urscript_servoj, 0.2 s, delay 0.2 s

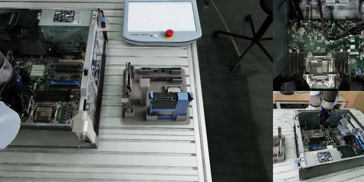R joints 63 -105 139 -124 -91 64, 337 -26 93, -1 0 -100, 100 -1 -1, 60. Camera 60 -361 734, 46 2 -89, 2 -100 -1
servoj([1.0975, -1.8389, 2.4271, -2.1633, -1.5805, 1.1094])
rq_move(80)

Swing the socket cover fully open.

servoj([1.0993, -1.8466, 2.4310, -2.1682, -1.5785, 1.1111])
rq_move(46)
